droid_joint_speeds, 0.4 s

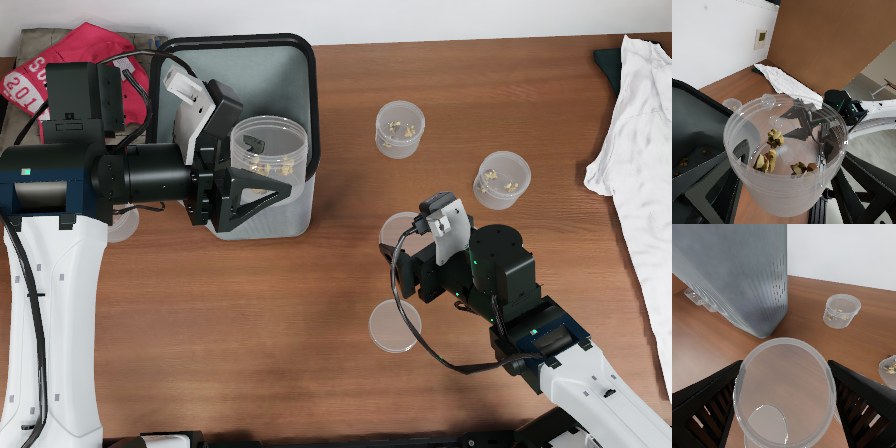R joints 25 60 31 -1 -10 3, 292 -77 171, 69 52 -51, 53 -83 -14, 83. L joints -1 88 100 -74 62 34, 306 102 373, 22 -89 -40, -84 -38 39, 79. Camera 26 37 922, 36 -1 -93, -4 -100 0

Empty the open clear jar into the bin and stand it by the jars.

[0.55, 1.43, 0.14, 1.16, 1.29, 0.58, 0.55, 0.16, 0.72, 0.91, -0.13, 0.10, -1.51, 0.60]
